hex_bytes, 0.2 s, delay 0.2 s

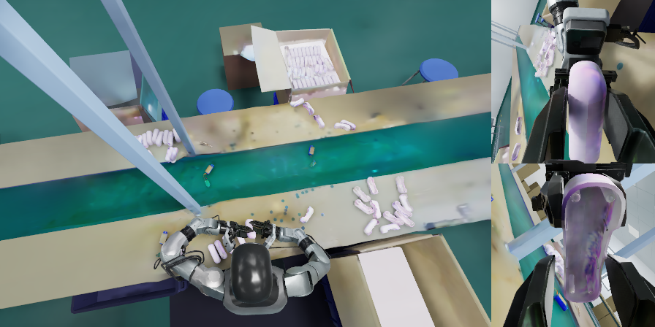R 4 981 134, -95 -25 20, 31 -83 46, 37. L 3 961 101, 95 28 -13, -31 84 -45, 26. Camera 1117, -1 92 40, 100 2 0

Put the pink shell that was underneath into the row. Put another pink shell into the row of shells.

7B58036B97F180A7E85F57C386182B6D576C7D5CFC
